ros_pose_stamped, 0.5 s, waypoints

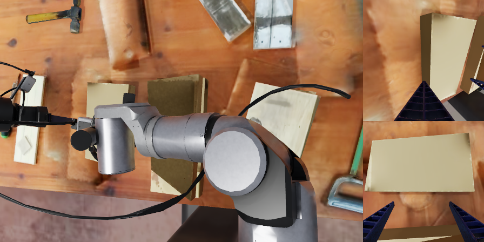R 311 176 74, 5 46 -88, 99 -11 0, 103. L 327 362 75, 0 -50 -86, -2 -86 50, 0. Camera 322 -210 804, 0 30 -95, 1 -95 -30
right_pose: {position: {x: 0.3115, y: 0.1764, z: 0.0739}, orientation: {x: -0.724, y: -0.647, z: -0.179, w: 0.161}}
right_gripper: {position: 0.1034}
left_pose: {position: {x: 0.3274, y: 0.3624, z: 0.0754}, orientation: {x: 0.966, y: -0.012, z: 0.001, w: 0.260}}
left_gripper: {position: 0.0000}

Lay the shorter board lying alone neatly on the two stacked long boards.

right_pose: {position: {x: 0.3128, y: 0.1828, z: 0.0436}, orientation: {x: -0.724, y: -0.647, z: -0.178, w: 0.160}}
right_gripper: {position: 0.1032}
left_pose: {position: {x: 0.3255, y: 0.3513, z: 0.0448}, orientation: {x: 0.965, y: -0.012, z: -0.001, w: 0.260}}
